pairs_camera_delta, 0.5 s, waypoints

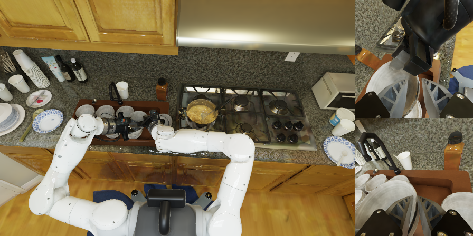R -174 -7 1091, -42 -34 84, 91 -8 41, 4. L -205 43 1043, 61 2 79, 29 92 -25, 23. Camera 1113, 2 -56 -83

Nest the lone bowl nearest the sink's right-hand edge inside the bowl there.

R: position x=+67 y=-13 z=+16 rotation rx=-0.6 ry=-1.2 rz=+0.6 grip=-4 | L: position x=-39 y=+3 z=-12 rotation rx=+4.8 ry=-3.2 rz=-17.4 grip=+3
